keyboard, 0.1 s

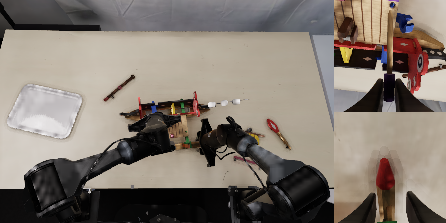R 138 889 194, -26 97 5, 11 8 -99, 32. L -31 781 262, -8 84 54, -98 4 -20, 10. Camera 933, 2 94 34, 100 -2 0

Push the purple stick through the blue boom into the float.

L> x10
